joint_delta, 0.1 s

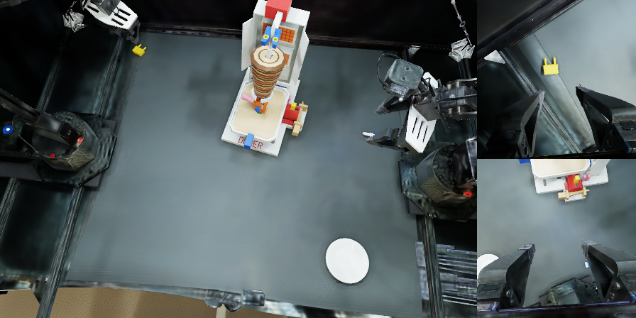R joints 1 -46 45 -13 60 25, 33 -234 212, 19 50 -85, 94 -34 1, 66. L joints 76 -8 37 -7 46 17, 312 373 93, 22 -16 -96, -47 -88 4, 43. Camera -305 21 802, 38 2 -93, 9 -100 1

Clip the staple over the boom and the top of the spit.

R500500500500500500501 L501517508517475490501
